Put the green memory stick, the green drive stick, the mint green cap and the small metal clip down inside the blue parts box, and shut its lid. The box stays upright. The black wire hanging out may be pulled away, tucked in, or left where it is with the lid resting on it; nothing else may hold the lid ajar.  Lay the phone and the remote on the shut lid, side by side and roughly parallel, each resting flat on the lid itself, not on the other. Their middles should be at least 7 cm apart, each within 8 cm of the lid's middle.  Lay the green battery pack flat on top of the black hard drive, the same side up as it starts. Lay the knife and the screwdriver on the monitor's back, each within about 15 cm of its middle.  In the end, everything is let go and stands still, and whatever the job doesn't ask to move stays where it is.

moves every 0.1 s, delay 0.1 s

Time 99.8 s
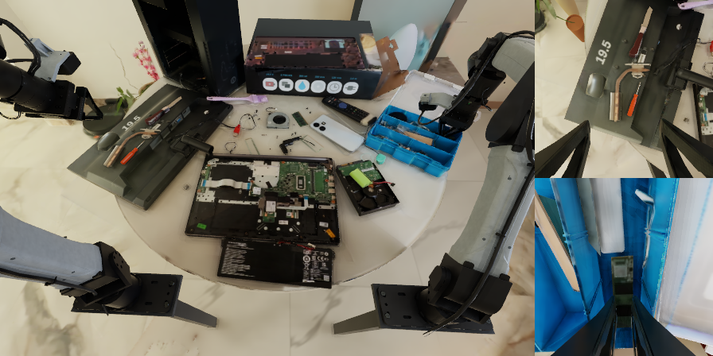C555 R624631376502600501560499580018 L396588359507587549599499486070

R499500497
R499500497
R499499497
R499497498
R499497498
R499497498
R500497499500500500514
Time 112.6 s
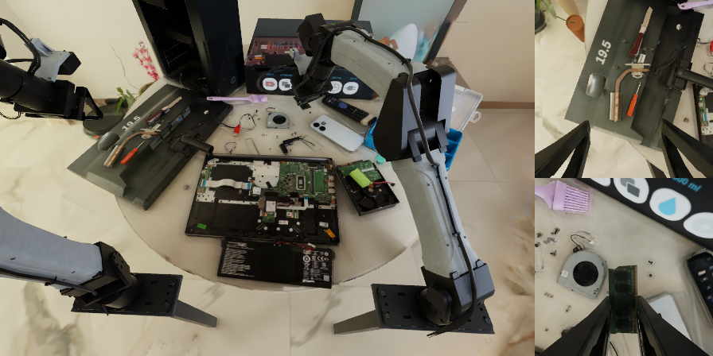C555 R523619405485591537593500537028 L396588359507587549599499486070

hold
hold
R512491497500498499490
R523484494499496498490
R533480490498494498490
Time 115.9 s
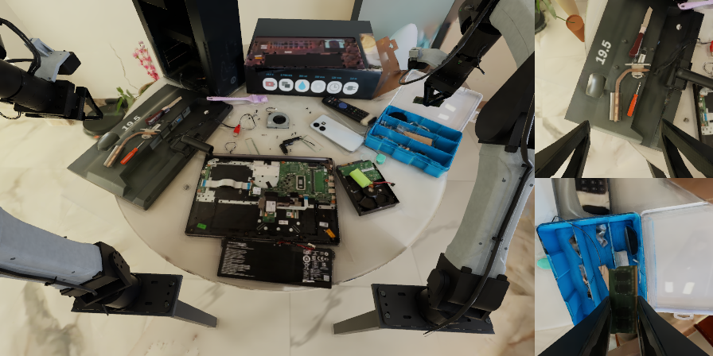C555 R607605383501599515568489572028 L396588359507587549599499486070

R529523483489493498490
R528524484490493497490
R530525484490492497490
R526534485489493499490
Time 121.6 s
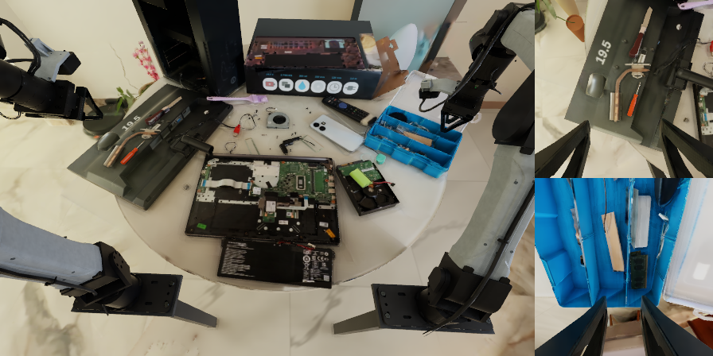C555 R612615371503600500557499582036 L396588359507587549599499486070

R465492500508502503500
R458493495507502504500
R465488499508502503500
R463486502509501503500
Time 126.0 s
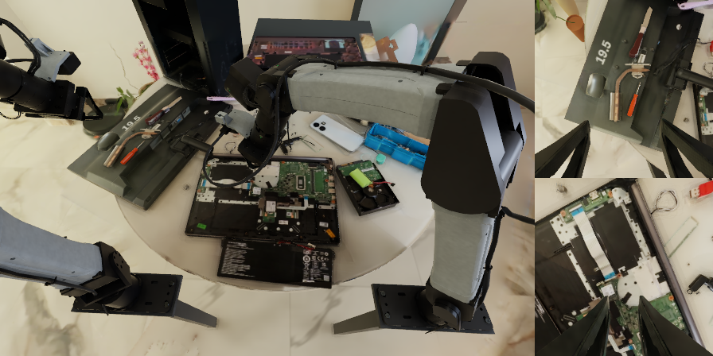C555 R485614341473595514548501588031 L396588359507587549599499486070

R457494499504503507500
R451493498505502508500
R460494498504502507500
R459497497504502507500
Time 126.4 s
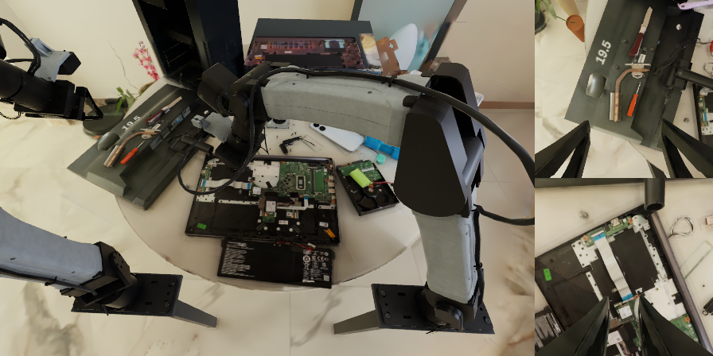C555 R473614339470594515547501588031 L396588359507587549599499486070

R457498499504503507500
R450499500504503507500
R461499499503502506500
R464506499503502505500
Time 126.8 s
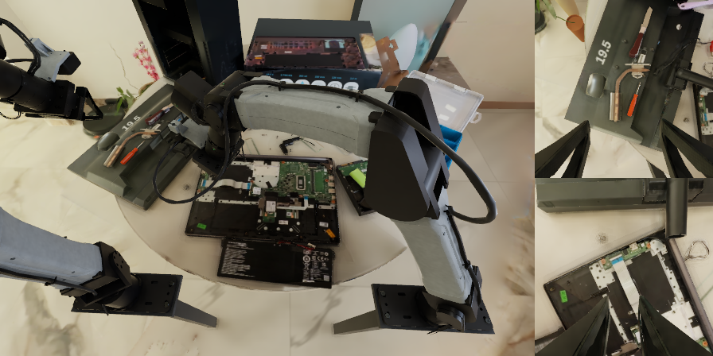C555 R460616338466592517547501588031 L396588359507587549599499486070

R467511501502502504500
R469510504503503505500
R472514503502502504500
R476513502502502504500
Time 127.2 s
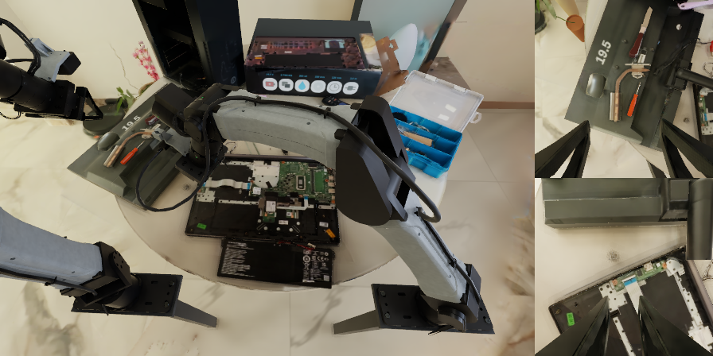C555 R454621337466593517547501588031 L396588359507587549599499486070

R475509506503502505500
R478508506503502505500
R481504505503502505500
R482502505503502505500
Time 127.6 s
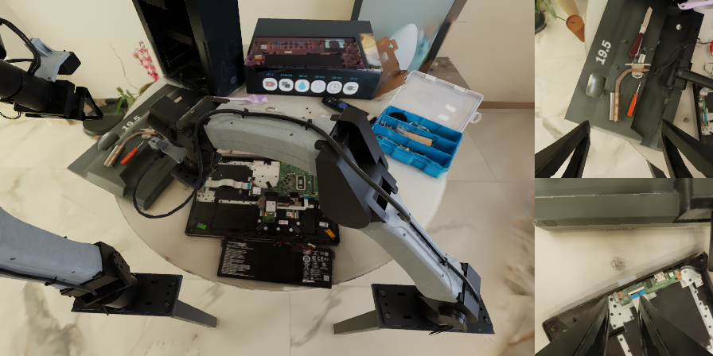C555 R450626337467593517547501588031 L396588359507587549599500486070

R482500505503502506500
R482501505503502506500
R483502505503502505500
R483503505503502505500
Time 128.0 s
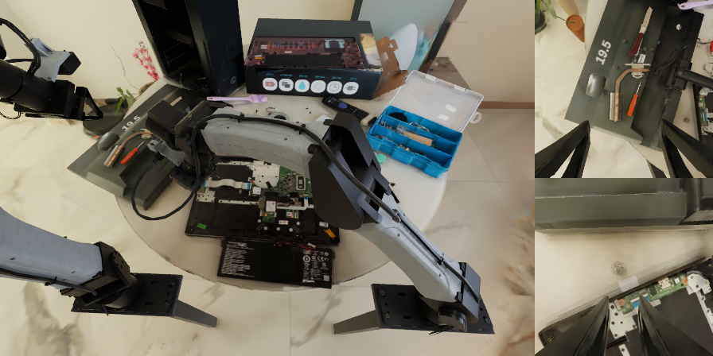C555 R448628338466593517547501588031 L396588359507587549599500486070

R483502505503501505500
R485500504503501505500
R486497505503501505500
R487495504503501505500
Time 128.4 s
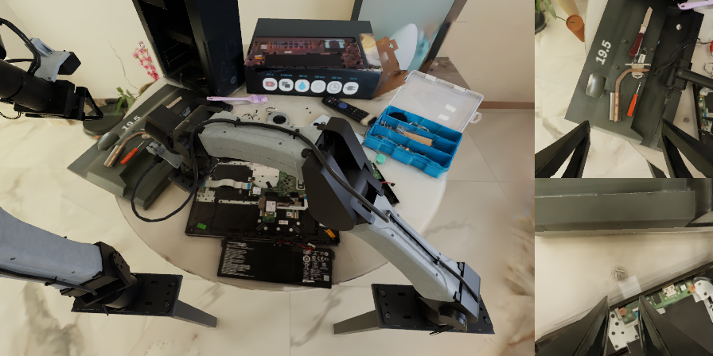C555 R447630338466593517547501588031 L396588359507587549599500486070

R488494504503501505500
R489495503503501505500
R489496503503501505500
R491496503502501504500
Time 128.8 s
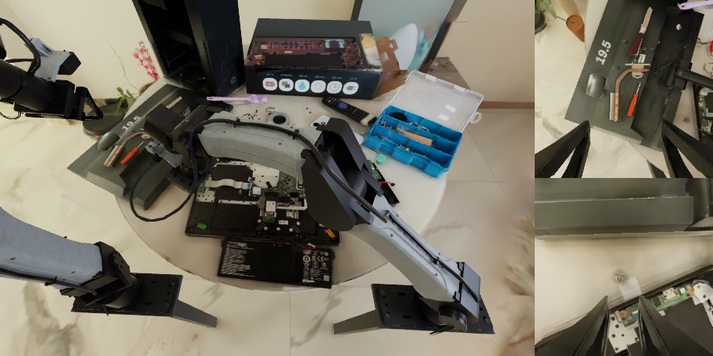C555 R445629338464592518547501588031 L396588359507587549599500486070

R494498502502501503500
R497499502
hold
hold
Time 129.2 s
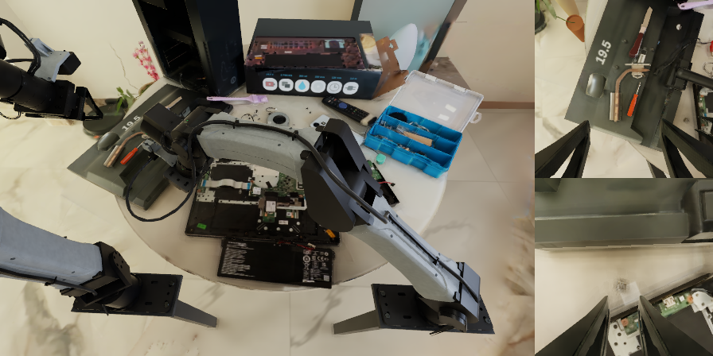C555 R443628339462590521548501588031 L396588359507587549599500486070

R502502499
R503502498
R502501499
hold
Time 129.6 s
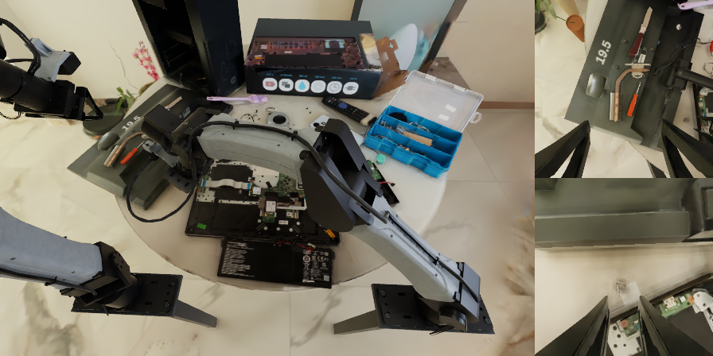C555 R444630339463591520548500588031 L396588359507587549599500486070

R500496500
R500496500
R500497500
R500497500
R500497500
R500497500
R500497500
R500497500
R500497500
R500497500
R496502501500502500500
R493506501500503501500
R492507502500503501500
R494515501
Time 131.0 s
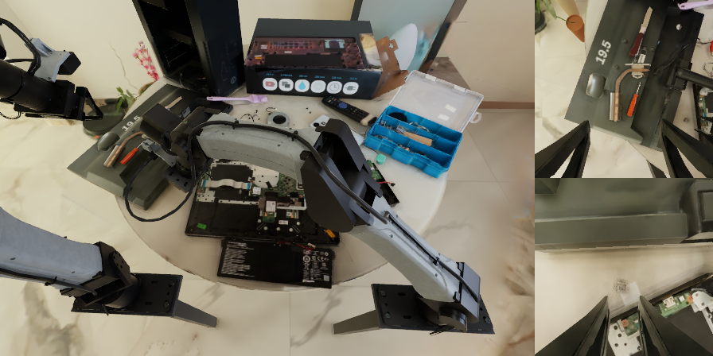C555 R443628339461590521549501587031 L396588359507587549599500486070

R495521502
R496524502499502499500
R496525502
R496524502
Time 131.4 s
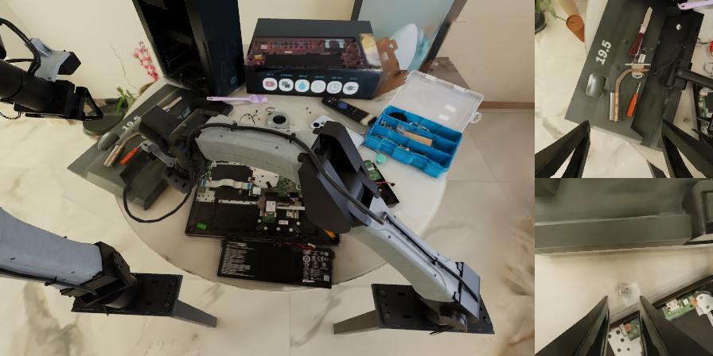C555 R442630339461590521550501586031 L396588359507587549599500486070

R498524501
R499525500
R501525500499501497500
R500521500499501497500
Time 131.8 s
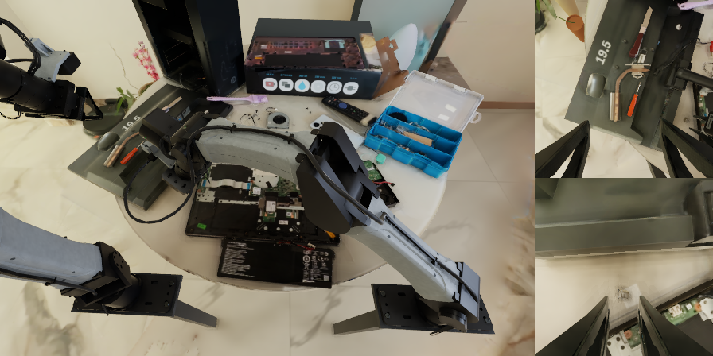C555 R441631340461589522551501586031 L396588359507587549599500486070

R500521500499501497500
R500520500
R500518500
R499513500
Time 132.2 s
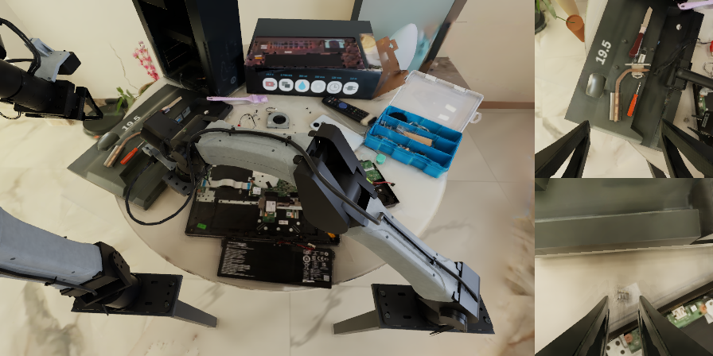C555 R442635339463590521551501586031 L396588359507587549599500486070

R499505501
R498498501
R499497501
R499497501
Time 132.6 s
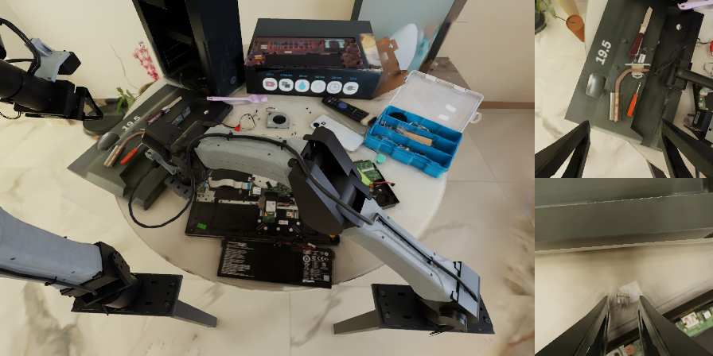C555 R442636339463591521551501586031 L396588359507587549599500486070

R499498500
R499498500
hold
hold
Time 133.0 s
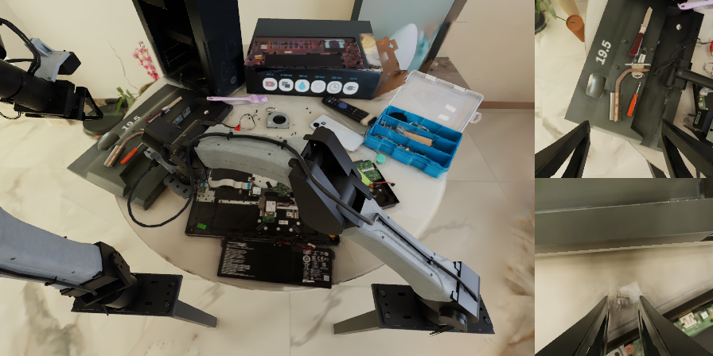C555 R441636340463590522552501586031 L396588359507587549599500486070

R500501500
R501503500
R501503500
R501503500
R501503500
R501503500
R501503500500500500468
R501503500500500500468
R501503499500500500489
R502503499499500499490
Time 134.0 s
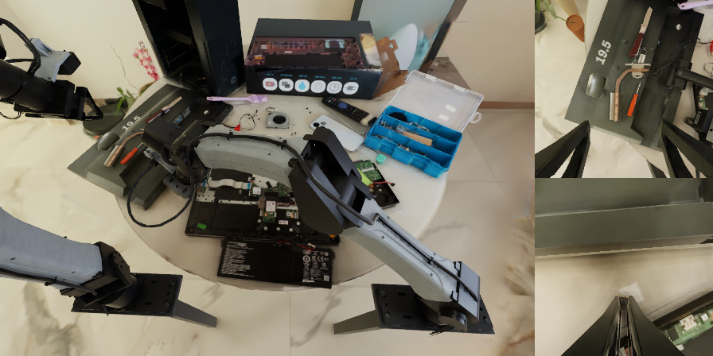C555 R441636340462590522552501586010 L396588359507587549599500486071

R504503498499500499490
R505503498499500498490
R505492498
R505481497
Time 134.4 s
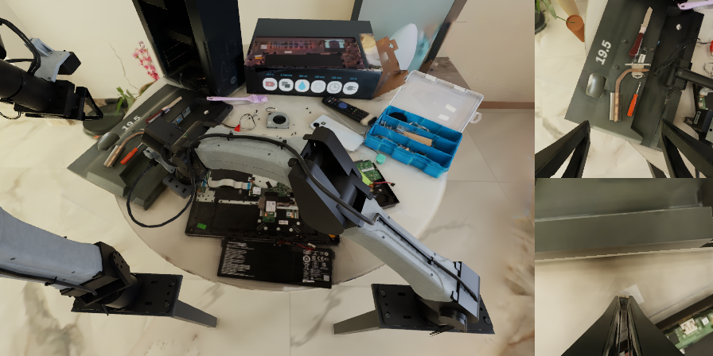C555 R440636340461589523552501586010 L396588359507587549599500486071

R504464498500500500490
R500448500502500505490
R498446501503500507490
R496440502504500509490
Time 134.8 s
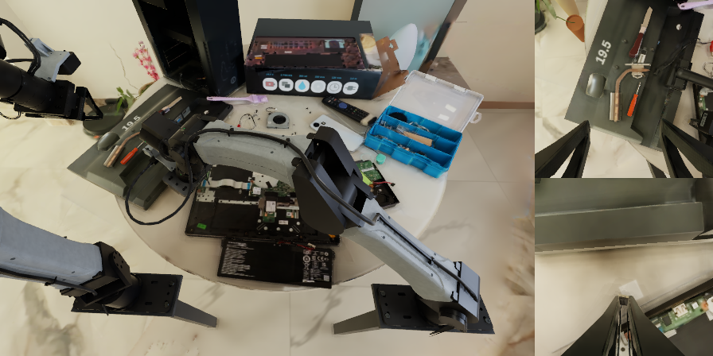C555 R443632339464591521552501586010 L396588359507587549599500486071

R494447503504500509490
R494457503504500508490
R494467503503500506490
R494471503503500506490
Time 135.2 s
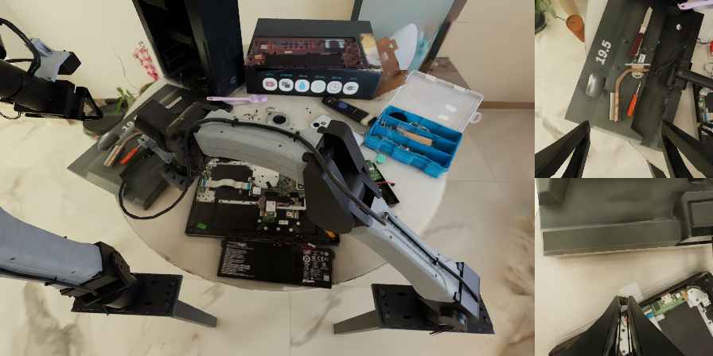C555 R443625339462590522552501586010 L396588359507587549599500486071

R494471503503500506490
R493472504503500506490
R493473504503500506490
R494476503502500505490
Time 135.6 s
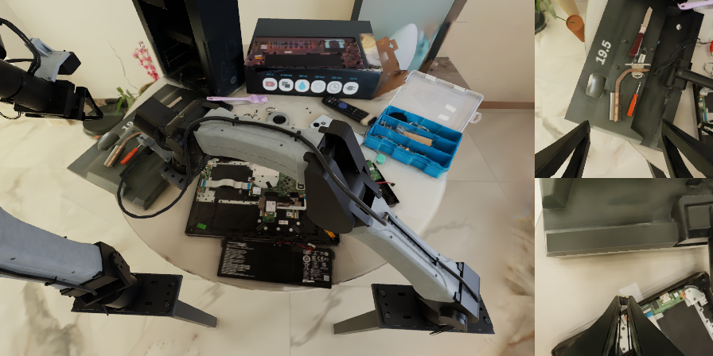C555 R442622339460589523552501586010 L396588359507587549599500486071

R498486501501500503490
R500497500
R502505499
R502509499
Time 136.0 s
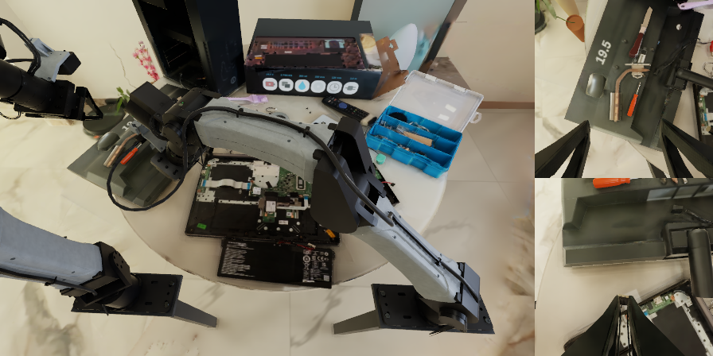C555 R441616340456586525551501586010 L396588359507587549599500486071

R502510499
R501508500
R500505500
R499503501
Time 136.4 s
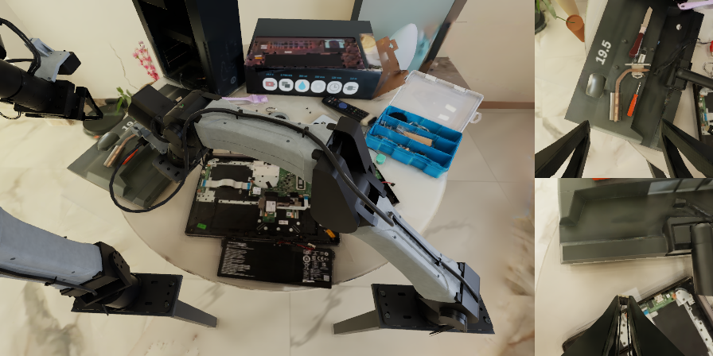C555 R441617340458587525552501586010 L396588359507587549599500486071

R499503501
R499503501
R499503501
R500503500
R500503500
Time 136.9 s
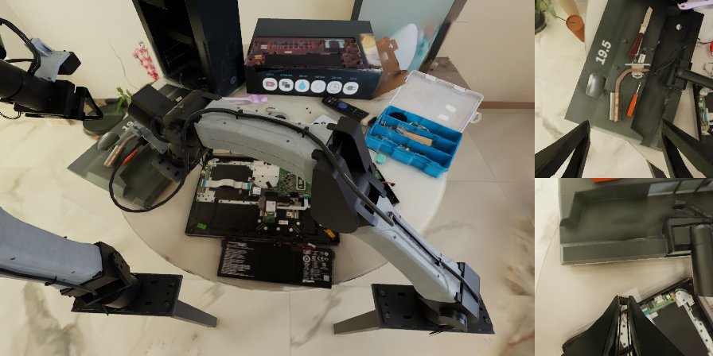C555 R441617340457587525552501586010 L396588359507587549599500486071

R500503500
R500503500
R500503500
R500503500
R512497501499503499490
R524490503498507499490
R537484503497510499490
R540467508499513503490
R540458513501514506490
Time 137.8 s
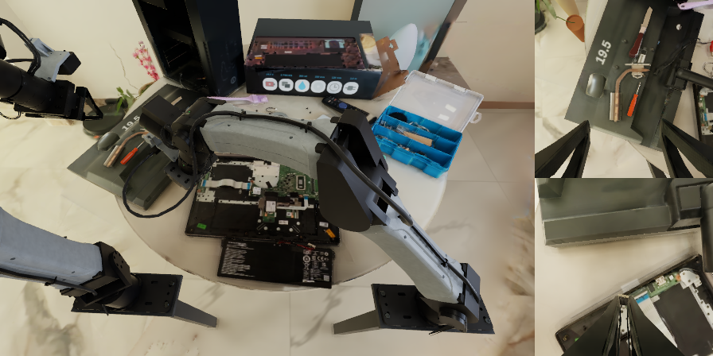C555 R451621337465591521557503582010 L396588359507587549599500486071

R526464513502511506490
R527476511501511504490
R532487509500512502490
R544492507498514500490
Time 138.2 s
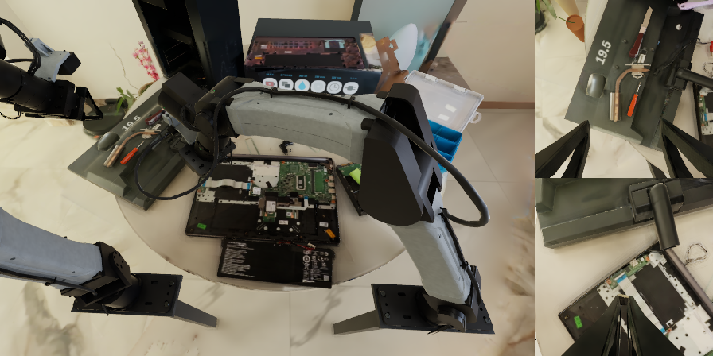C555 R461615339464590525566505575010 L396588359507587549599499486071

R534487509500511501490
R533481512501512503490
R534483510501512503490
R544488508499514501490
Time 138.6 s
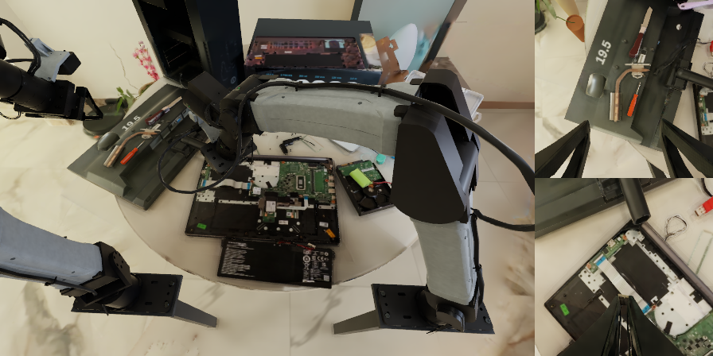C555 R473614341468591526574507567010 L396588359507587549599499486071

R534489508500511501490
R534488509500512501490
R536489508500512501490
R544491507499514500490
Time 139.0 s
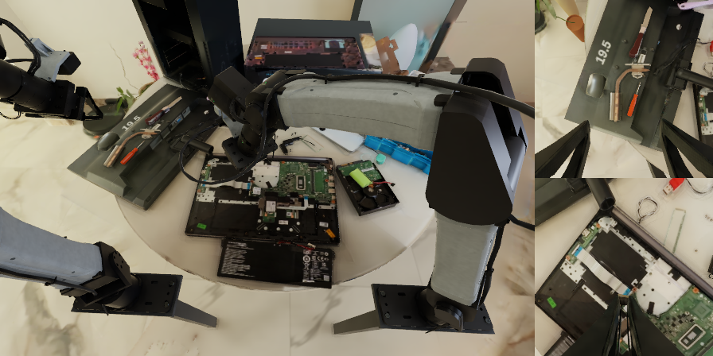C555 R484614342472592526582509557010 L396588359507587549599500486071

R536490507500511500490
R535490507500511500490
R538492506499511500490
R546494505498513499490
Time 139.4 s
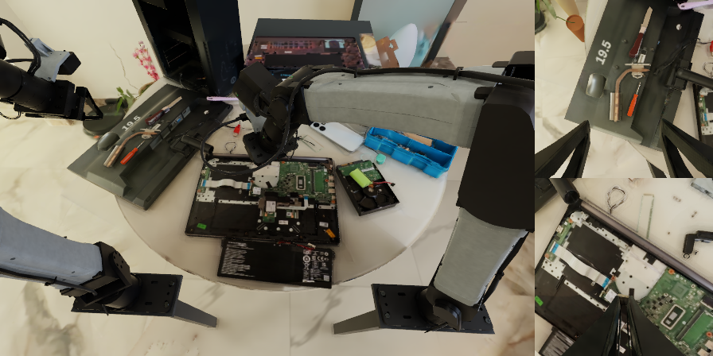C555 R495613344475593527588509547010 L396588359507587549599500486071

R537492505499511500490
R536492504499511500490
R539494501498511499490
R546496501497512498490
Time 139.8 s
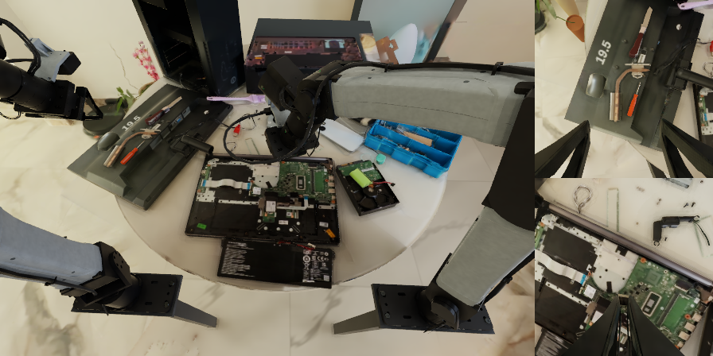C555 R507613346479593528593510536010 L396588359507587549599500486071

R538495502497510499490
R538495501497510499490
R539496499496510499490
R546497497495512498490
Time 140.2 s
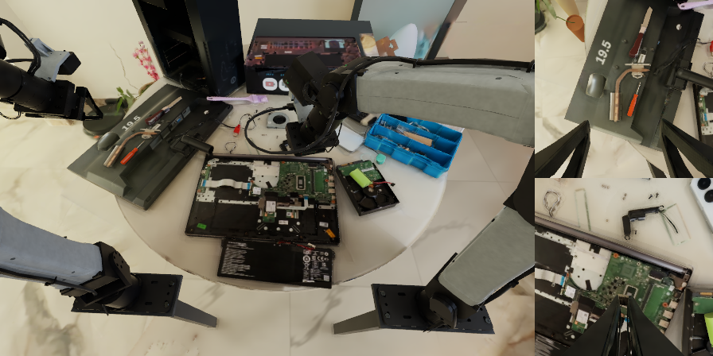C555 R519612348482594529596511524010 L396588359507587549599500486071

R538496497496510499490
R537497496496509499490
R539498496496510499490
R545498496495511498490
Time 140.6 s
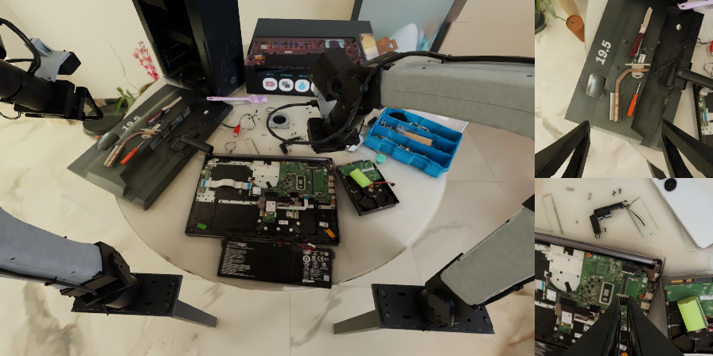C555 R530612349486595528599511512010 L396588359507587549599500486071

R537497497496509498490
R536497496496509498490
R538498495495509499490
R545499495494511499490
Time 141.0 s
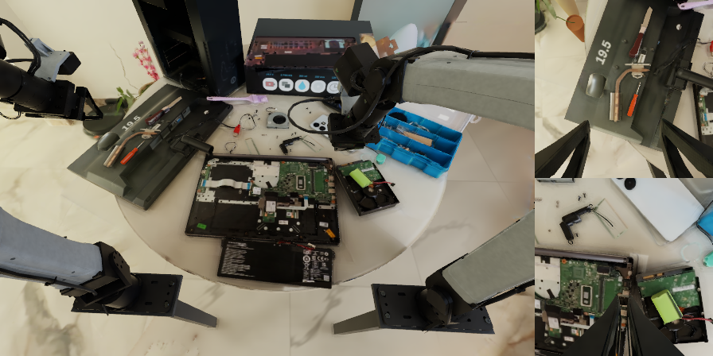C555 R542612351490596527599510500010 L396588359507587549599500486071

R537498494495509499490
R535498493495508498490
R536498493495508498490
R543498494494509498490
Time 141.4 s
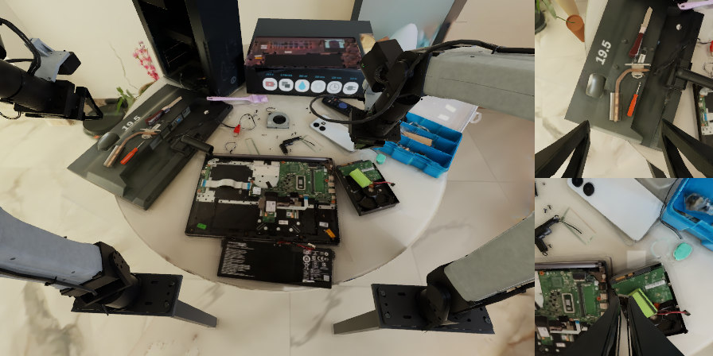C555 R554612352494597524599510487010 L396588359507587549599500486071

R536497494495507498490
R534496494495506499490
R535495496495507499490
R541495498495508499490
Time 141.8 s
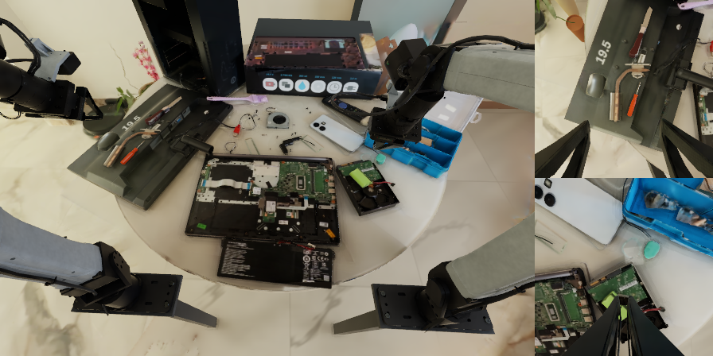C555 R566613352497598521596509475010 L396588359507587549599500486071

R534495500496507499490
R532497500495506499490
R533500499494506499490
R540500500493508499490
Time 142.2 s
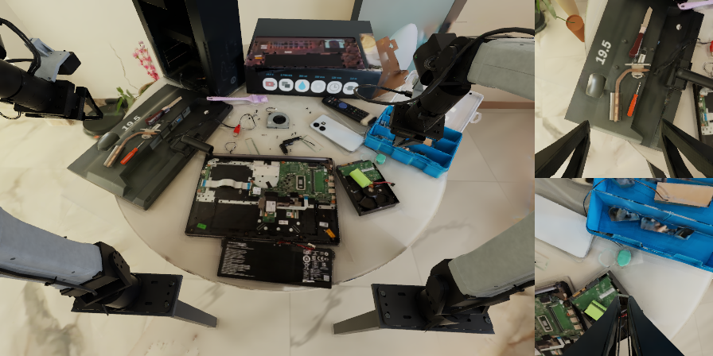C555 R578612354499598520593508463010 L396588359507587549599500486071

R533499498494506499490
R532499498494506499490
R534500497494507499490
R531500498494506499490
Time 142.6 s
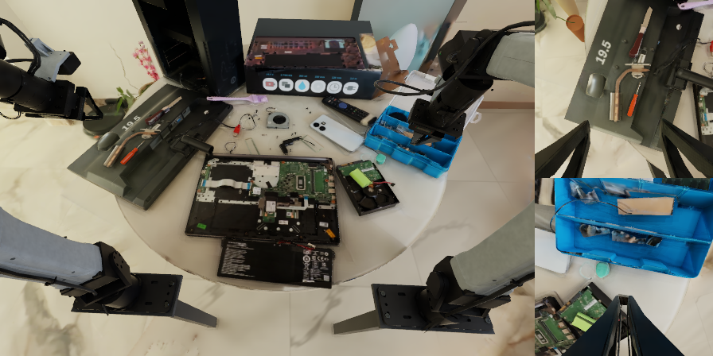C555 R590612355502598517588507453010 L396588359507587549599500486071

R537502498494508498490
R537502498493508498490
R539506499493508498490
R542509498493509498490
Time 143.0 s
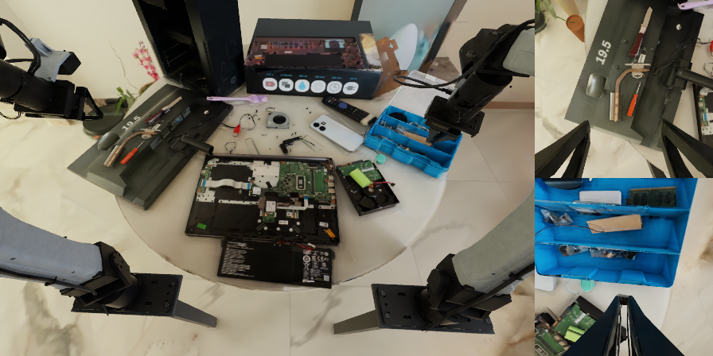C555 R602613357504599514582505442010 L396588359507587549599500486071

R529518495493505499490
R517524494494502499490
R507526495496499499490
R504529495497498499490
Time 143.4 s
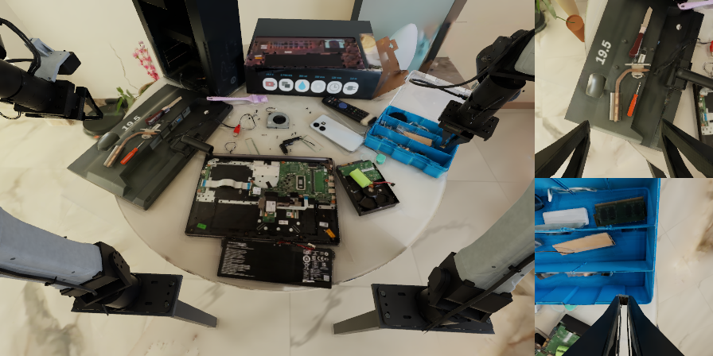C555 R609618356505599511577503437010 L396588359507587549599500486071

R502530496497498499490
R502528497497498499490
R502521498497498499490
R502517498497498499490
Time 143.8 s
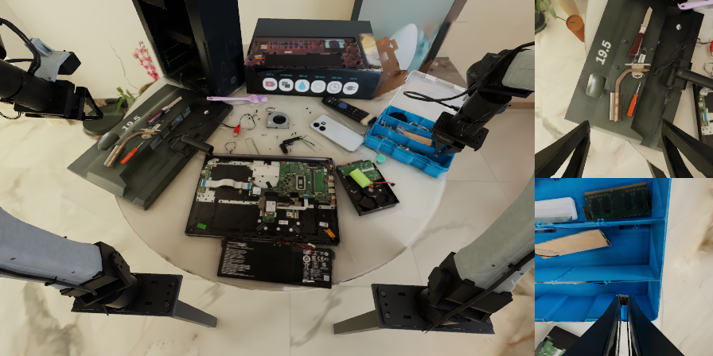C555 R609626356504599510577503437010 L396588359507587549599500486071

R501516497497498499490
R501517495497498499490
R501517493496498499490
R501516493496498499490
